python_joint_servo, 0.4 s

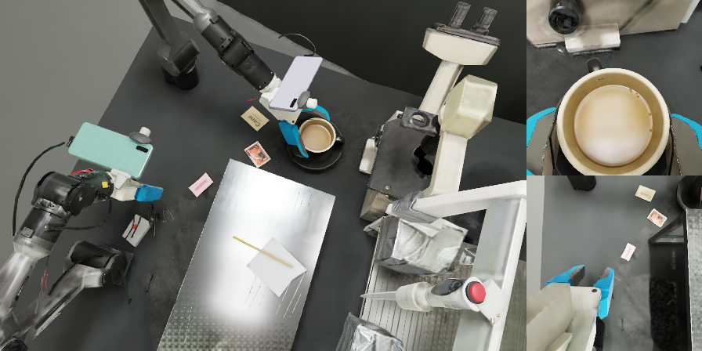R joints 86 47 -41 -2 63 137, 29 -82 95, 4 33 -94, 99 -15 -1, 51. L joints -17 76 -41 34 13 98, 402 166 58, 70 -15 -70, -20 -98 1, 105. Camera 372 -244 1014, -7 27 -96, 96 26 0
right.servo_j([1.505, 0.827, -0.712, -0.039, 1.091, 2.385])
right.gripper.move(0.051)
left.servo_j([-0.301, 1.321, -0.707, 0.585, 0.232, 1.719])
left.gripper.move(0.105)

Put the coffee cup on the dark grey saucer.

right.gripper.move(0.052)
left.servo_j([-0.304, 1.328, -0.705, 0.601, 0.237, 1.705])
left.gripper.move(0.064)
